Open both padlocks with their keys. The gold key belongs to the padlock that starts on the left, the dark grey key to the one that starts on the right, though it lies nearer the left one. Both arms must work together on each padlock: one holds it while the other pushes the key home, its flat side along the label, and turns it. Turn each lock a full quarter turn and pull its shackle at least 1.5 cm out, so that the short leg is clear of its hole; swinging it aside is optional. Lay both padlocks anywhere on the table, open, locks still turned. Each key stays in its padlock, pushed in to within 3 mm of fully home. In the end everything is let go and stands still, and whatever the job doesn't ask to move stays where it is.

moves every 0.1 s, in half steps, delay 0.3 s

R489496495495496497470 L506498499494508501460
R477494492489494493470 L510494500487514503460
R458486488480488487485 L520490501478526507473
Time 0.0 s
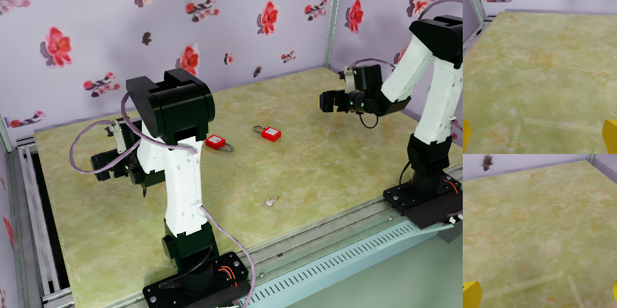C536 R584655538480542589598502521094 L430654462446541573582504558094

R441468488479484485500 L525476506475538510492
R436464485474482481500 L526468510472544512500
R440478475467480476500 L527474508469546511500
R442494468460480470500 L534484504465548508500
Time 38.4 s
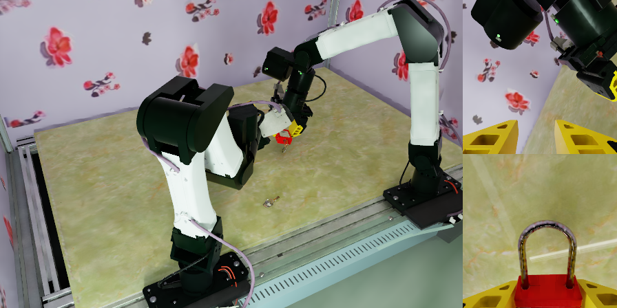C536 R536659489481598496597519514038 L515627471521501598554583487026

R555554501505494462490
R553552500504496466490
R551550500504498468490
R549550500505498470490
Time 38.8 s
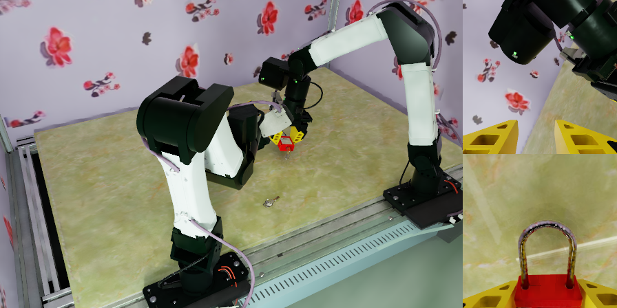C536 R537664489487599497598513518038 L516627471521501598554583487026

R545550503505498472490
R542550504506498475490
R540544505506498475490
R537538507506500477490
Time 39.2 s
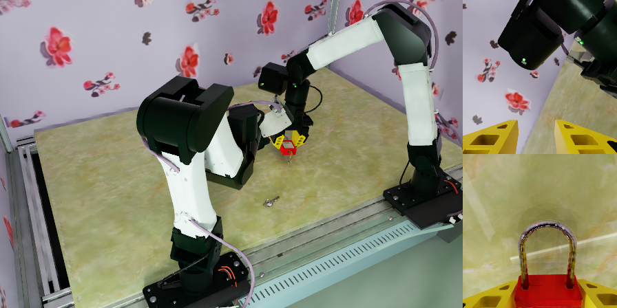C536 R539667488491600496598509518038 L516627471521501598554583487026

R537532509506500477490
R537532507506500477490
R537532507506500477490
R537532507506500477490
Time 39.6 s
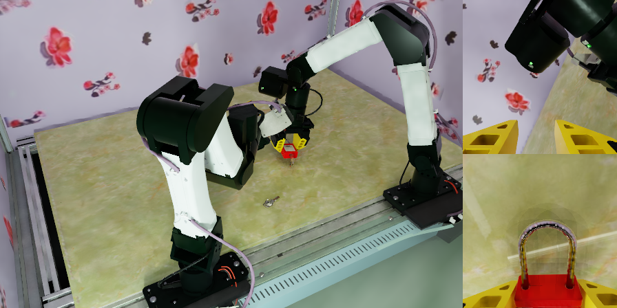C536 R540668488492600496598509519038 L516627471521501598554583487026

R534526506505500479490
R527516507506498485490
R520506503505498489490
R515500499502500492490
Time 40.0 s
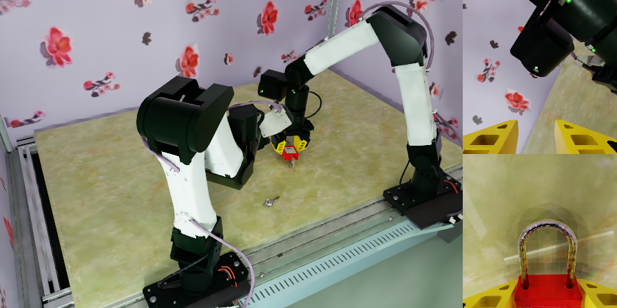C536 R541672489497600497598504519038 L516627471521501598554583487026

R509500496
R509500496
R507498496
R503498497
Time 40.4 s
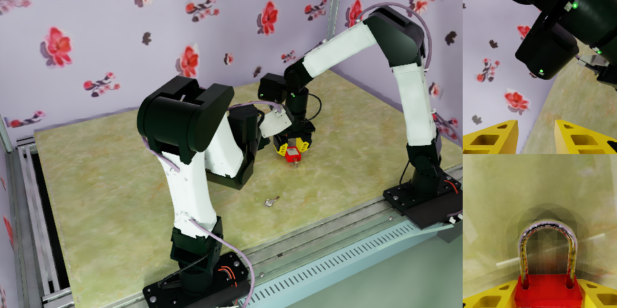C536 R543672490500600500598500519038 L516627471521502598554583487026

R501500496
hold
hold
hold
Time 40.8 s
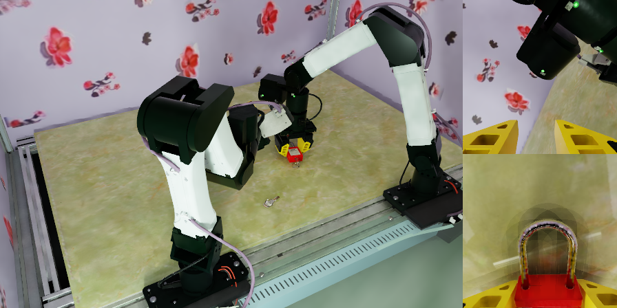C536 R544672489502600499598498519038 L516627471521502598554583487026

R498500500500500502521
R498498500500500502521
R498498500500500502519
hold
hold
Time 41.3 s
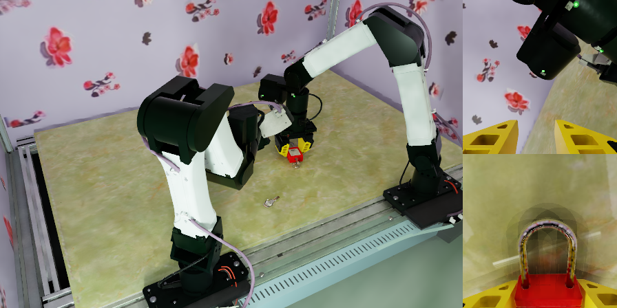C536 R544672489502600499598498519058 L516627471521502598554583487026

hold
R494496515500500502510
R492496527500500502510
R490494535500500502505
R492494535
R496496532500500500495
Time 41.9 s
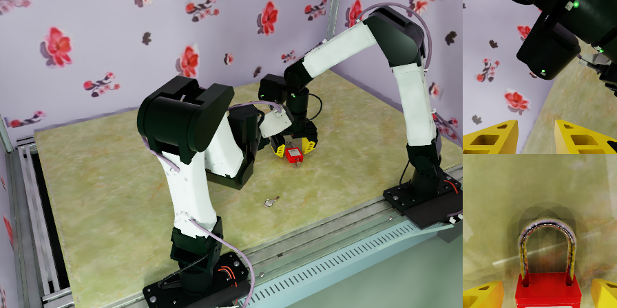C536 R544672490502600499598498520067 L516627471521502598554583487026

R499500529498500500495
R498502526
R499502529
R499500529
